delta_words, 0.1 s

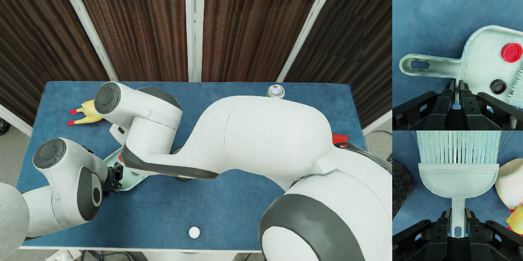R -118 797 336, 21 96 20, -69 0 73, 19. L -256 836 154, 12 99 -2, 57 -5 82, 6. Camera 873, -1 93 38, 100 1 0

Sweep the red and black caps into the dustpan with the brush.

R right 16 up 21 away 14 tipaway 0 close 19 L close 6
